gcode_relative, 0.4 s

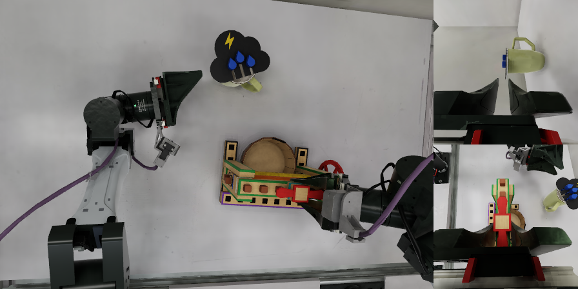R 338 -38 195, 4 85 -53, 100 -4 1, 31. L 547 161 127, 19 -98 0, 3 0 -100, 21. Camera 449 208 702, -5 -17 -98, 4 -99 16

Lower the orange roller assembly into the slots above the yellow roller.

T1 G91 G1 X0.0 Y0.0 Z-7.0 A0.0 B0.0 C0.0 S19.2
T2 G91 G1 X-1.1 Y-5.1 Z-2.6 A0.0 B0.2 C0.0 S22.0
